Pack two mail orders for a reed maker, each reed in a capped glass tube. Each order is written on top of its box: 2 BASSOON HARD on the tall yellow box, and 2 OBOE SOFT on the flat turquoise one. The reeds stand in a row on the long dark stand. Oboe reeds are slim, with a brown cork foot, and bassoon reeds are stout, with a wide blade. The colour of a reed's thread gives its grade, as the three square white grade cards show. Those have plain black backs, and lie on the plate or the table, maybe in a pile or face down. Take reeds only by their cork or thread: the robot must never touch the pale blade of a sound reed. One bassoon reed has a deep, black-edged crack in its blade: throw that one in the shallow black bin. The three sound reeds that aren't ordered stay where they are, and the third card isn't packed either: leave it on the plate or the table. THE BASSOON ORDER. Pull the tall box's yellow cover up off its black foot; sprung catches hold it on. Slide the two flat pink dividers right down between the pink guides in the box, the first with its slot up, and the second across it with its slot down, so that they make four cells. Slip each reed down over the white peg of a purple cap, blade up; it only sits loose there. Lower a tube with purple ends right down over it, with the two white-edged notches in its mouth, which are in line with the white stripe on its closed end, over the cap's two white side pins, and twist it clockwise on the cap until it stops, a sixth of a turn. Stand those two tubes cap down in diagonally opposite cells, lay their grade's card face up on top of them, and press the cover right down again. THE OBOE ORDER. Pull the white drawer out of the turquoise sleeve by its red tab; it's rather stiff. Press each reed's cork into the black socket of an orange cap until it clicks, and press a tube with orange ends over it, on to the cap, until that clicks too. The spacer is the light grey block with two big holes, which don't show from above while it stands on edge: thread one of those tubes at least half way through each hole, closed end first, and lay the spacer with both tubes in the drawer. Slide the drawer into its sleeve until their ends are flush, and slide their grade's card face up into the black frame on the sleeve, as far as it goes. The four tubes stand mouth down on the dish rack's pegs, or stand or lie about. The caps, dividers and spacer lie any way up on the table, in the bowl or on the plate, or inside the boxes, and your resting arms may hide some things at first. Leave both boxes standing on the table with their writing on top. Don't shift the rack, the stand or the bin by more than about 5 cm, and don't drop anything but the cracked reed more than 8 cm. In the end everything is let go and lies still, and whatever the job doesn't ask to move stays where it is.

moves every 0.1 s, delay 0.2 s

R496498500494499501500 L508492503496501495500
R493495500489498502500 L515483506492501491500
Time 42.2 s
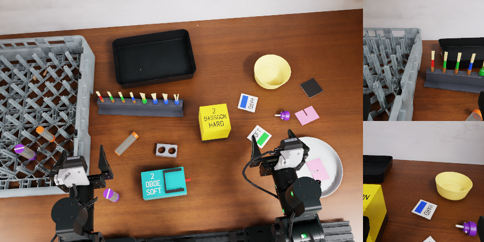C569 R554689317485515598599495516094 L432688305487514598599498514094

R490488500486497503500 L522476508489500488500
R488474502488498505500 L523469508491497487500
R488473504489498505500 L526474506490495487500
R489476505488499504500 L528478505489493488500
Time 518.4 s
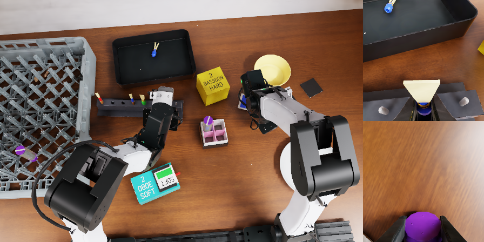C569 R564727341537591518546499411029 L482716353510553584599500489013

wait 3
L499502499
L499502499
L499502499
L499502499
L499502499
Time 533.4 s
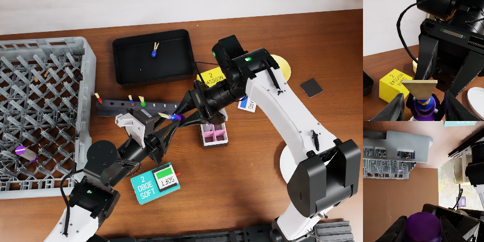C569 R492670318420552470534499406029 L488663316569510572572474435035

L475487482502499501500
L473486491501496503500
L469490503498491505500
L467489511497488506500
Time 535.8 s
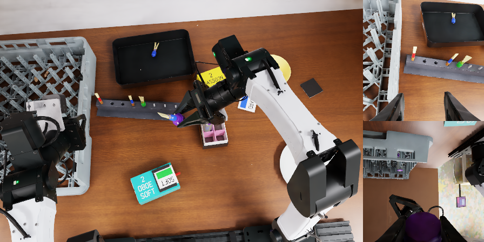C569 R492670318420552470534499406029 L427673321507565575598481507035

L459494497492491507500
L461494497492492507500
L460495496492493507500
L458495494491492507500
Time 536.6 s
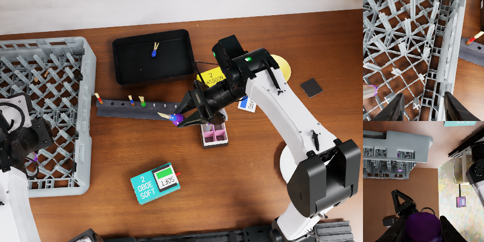C569 R492670318420552470534499406029 L404679317490582556595491531035

L456501485489494505500
L457505484489494504500
L461507484489495503500
L468514487488496501500
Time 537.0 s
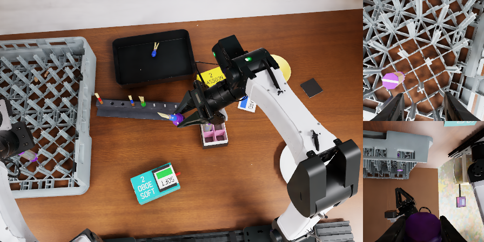C569 R492670318420552470534499406029 L391682311484589543592497540035

L476516490489497500500
L481517492490498499500
L485512493492498500500
L489508497495499500500
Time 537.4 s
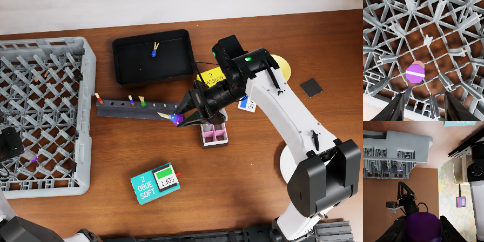C569 R492670318420552470534499406029 L385691307486594530590499544035

L492505500497499501500
L494505501498499501500
L495505502498500501500
L497506502
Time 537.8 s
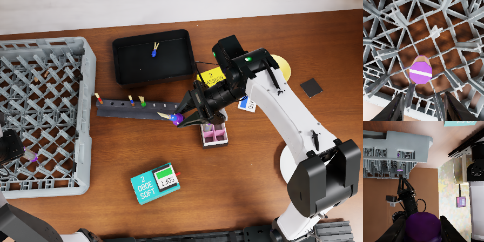C569 R492670318420552470534499406029 L383695307488596526589499545035

L499508501498500499500
L500509500
L500511500497499498500
L501509499
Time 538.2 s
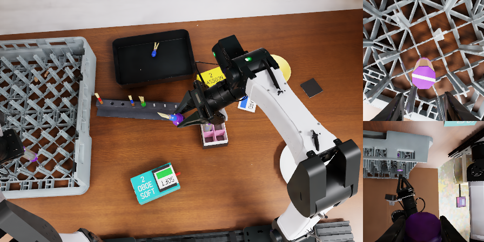C569 R492670318420552470534499406029 L382696307487596525589500545035

L500506500
L500502500
hold
hold
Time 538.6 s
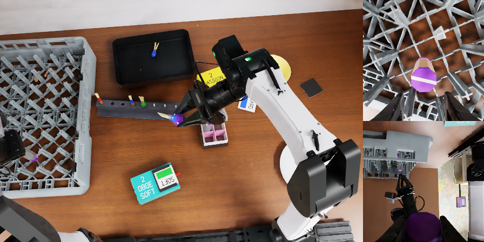C569 R492670318420552470534499406029 L382698307489596524589499546035

hold
hold
hold
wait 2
L500502501500500500508
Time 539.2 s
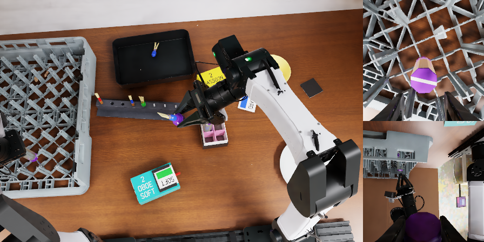C569 R492670318420552470534499406029 L383699307489597523589499546035

L500504502500501500508
L500507502
L500509503
L500510502
L501513500
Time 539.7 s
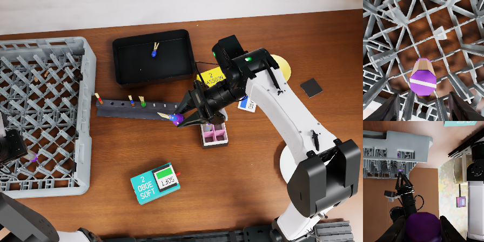C569 R492670318420552470534499406029 L382699308488597523589500546043

L501513500
L501513500498500500500
L501510499
L501511499
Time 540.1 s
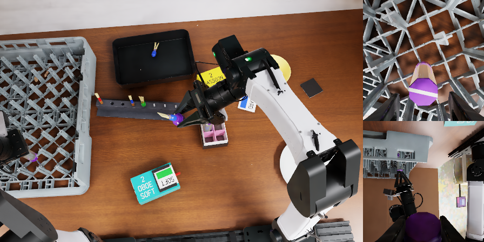C569 R492670318420552470534499406029 L382702309488597523589500545043

L500511499
L501513500
L501513500
L501513500
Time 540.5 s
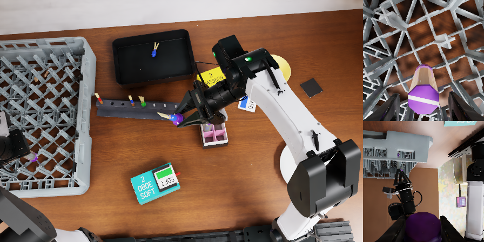C569 R492670318420552470534499406029 L381704309488597522589501545043

L501513500
L501513500
L501511499
L501508498
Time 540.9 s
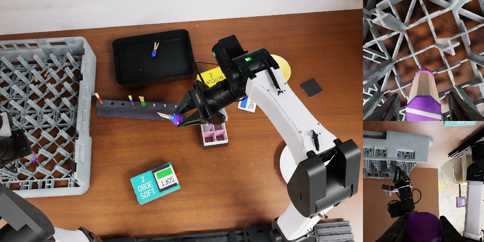C569 R492670318420552470534499406029 L381707310488597522589501545043

L502506498
L501505498
L501505498
L501504499
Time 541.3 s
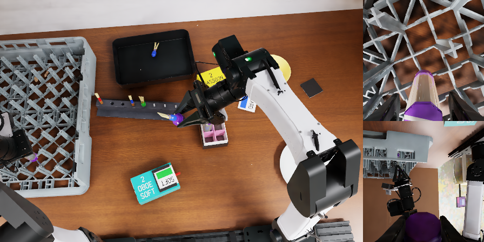C569 R492670318420552470534499406029 L381708310488597522589501545043

L501502499
hold
hold
hold
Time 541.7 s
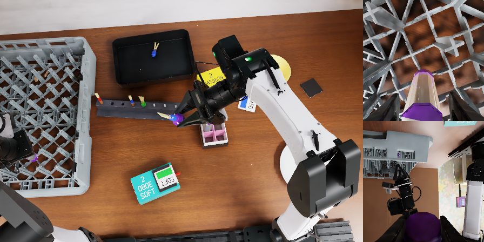C569 R492670318420552470534499406029 L382709310489597521589500545043

L500500500501500500460
L500500500500500500460
L500499500500500500476
L500499500500500500476
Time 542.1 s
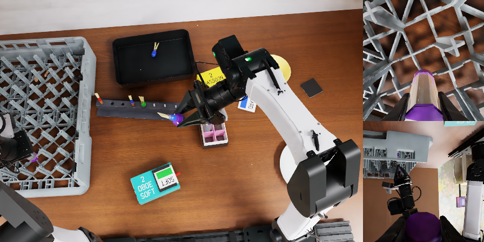C569 R492670318420552470534499406029 L381709310488597522589501546025

L500499500500500500475
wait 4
R500507493 L498489502502500501490
R500514486 L496480504503500502490
R502521474499500501490 L496476505503500502490
R504519467 L494473507504500504490
R505518464 L494473507504500504490
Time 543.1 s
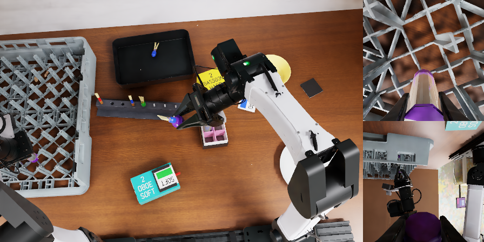C569 R492676316419551470535501406029 L382709309489597521589500545026

R506519464498500501490 L494473505504500504490
R506519468 L494471506505500504490
R506517472 L494470506505500504490
R504508481 L495469506505500504490
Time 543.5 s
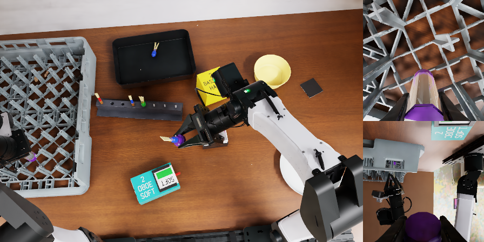C569 R493683306419550470535501406029 L382706309490597520589500545026

R503502488 L494469506505500505490
R502499494 L495467506505500505490
R502499495 L495466505505500504490
R502499495 L495464505505500504490
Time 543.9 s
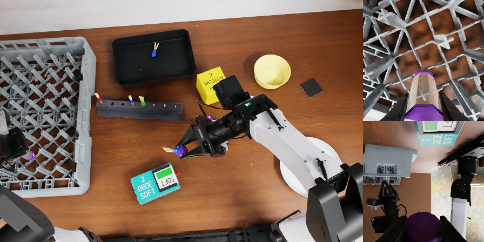C569 R494685303419550470535500406029 L382702309490597520589500545026

R502499495 L495464505505500504490
R501499496 L495463505505500505490
R500499497 L496463504505500505490
L496463504505500505490
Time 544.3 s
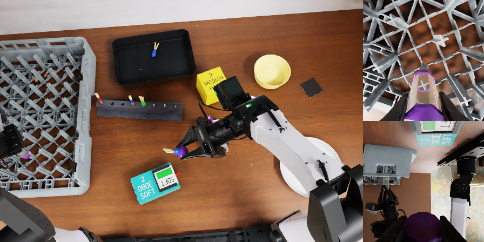C569 R494685302419550470535500406029 L382696309490598520589500545026

L496463504505500504490
L497462504505500504490
L497461504505500504490
L501458507507502505490
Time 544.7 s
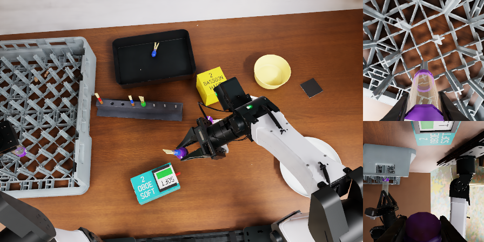C569 R494685301419550470535500406029 L382690309490598519589500545026

L506455510508505504490
L519457514510509503490
L529459518512513502490
L532464518511514501490
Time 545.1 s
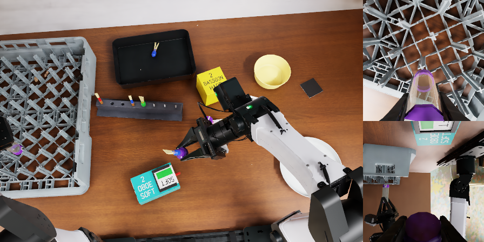C569 R494685301419550470535500406029 L384682310490597520590500543026

L535466517511516500490
L538467517512517500490
L538469515512517500490
L540469513512517499490
